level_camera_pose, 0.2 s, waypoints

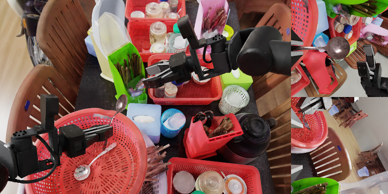R 8 548 366, -91 41 -7, 12 43 89, 63. L -110 599 219, 79 46 42, 62 -55 -56, 11. Camera 880, 0 88 48, 100 0 0
R502637342409541493512543589063 L472650305579546542562445444011

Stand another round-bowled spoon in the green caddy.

R504627335408529474492550586063 L477647315596514524527445421000
